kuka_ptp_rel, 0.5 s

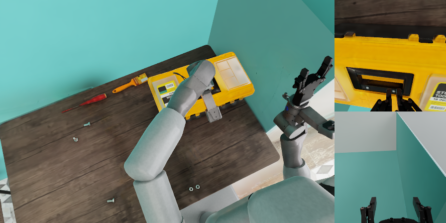R joints -3 12 10 -134 14 -33 0, 305 -286 591, 29 2 96, 5 -100 0, 70. L joints -112 -4 115 -57 -7 -35 -57, 525 -102 237, 25 -19 -95, 8 98 -18, 9. Camera 153 210 1118, 35 -16 -92, -42 -91 0

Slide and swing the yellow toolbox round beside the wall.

L: PTP_REL {A1 2.33, A2 -0.71, A3 -1.56, A4 0.96, A5 2.18, A6 1.31, A7 -0.31}
L: GRIP(7.8)
